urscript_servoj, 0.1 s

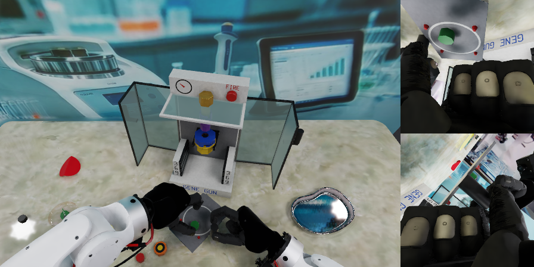R joints -88 -50 43 -82 -21 -44 -24, 336 -51 121, -12 99 -1, -99 -12 0, 16, tips -31 -112 210, -32 -150 208, -15 -109 143, -2 -110 132, 8 -111 124. L joints 90 -52 -55 -117 55 0 -26, 358 7 126, -10 -61 -78, 98 -18 2, 43, tips -34 100 211, -34 165 210, -10 112 139, 3 112 130, 13 114 120. Camera 74 -14 715, 70 0 -72, -1 -100 0
servoj([-1.5436, -0.8673, 0.7563, -1.4295, -0.3651, -0.7693, -0.4205]) # right
rq_move(212) # right
set_thumb([-0.031, -0.112, 0.210]) # right
set_index([-0.032, -0.150, 0.208]) # right
set_middle([-0.015, -0.109, 0.143]) # right
set_ring([-0.002, -0.110, 0.132]) # right
set_little([0.008, -0.111, 0.124]) # right
servoj([1.5726, -0.9006, -0.9556, -2.0432, 0.9546, -0.0030, -0.4575]) # left
rq_move(137) # left
set_thumb([-0.034, 0.100, 0.211]) # left
set_index([-0.034, 0.165, 0.210]) # left
set_middle([-0.010, 0.112, 0.139]) # left
set_ring([0.003, 0.112, 0.130]) # left
set_little([0.013, 0.114, 0.120]) # left

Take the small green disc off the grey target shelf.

servoj([-1.5412, -0.8654, 0.7520, -1.4295, -0.3643, -0.7684, -0.4238]) # right
rq_move(255) # right
servoj([1.5730, -0.9039, -0.9510, -2.0339, 0.9565, -0.0067, -0.4534]) # left
rq_move(142) # left
